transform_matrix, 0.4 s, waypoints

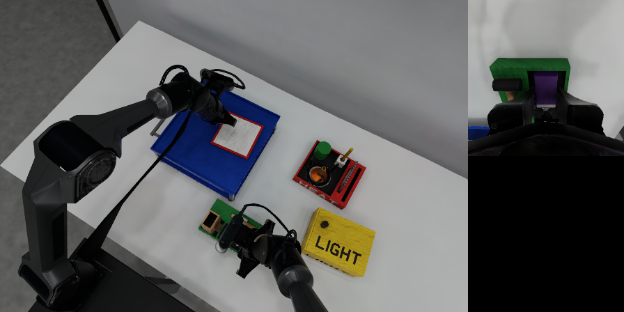R 265 16 39, 3 26 -96, -100 1 -3, 27. L 508 258 121, 36 0 -93, -1 100 -1, 0. Camera 167 1 835, 34 20 -92, 52 -86 0
right matrix: -0.003 -0.999 0.032 0.265 -0.965 0.011 0.261 0.016 -0.261 -0.030 -0.965 0.039; gripper: 0.027
left matrix: -0.933 -0.014 0.359 0.508 -0.016 1.000 -0.005 0.258 -0.359 -0.010 -0.933 0.121; gripper: 0.000

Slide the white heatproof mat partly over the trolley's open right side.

right gripper: 0.000
left matrix: -0.940 -0.016 0.340 0.504 -0.014 1.000 0.007 0.260 -0.340 0.002 -0.940 0.101
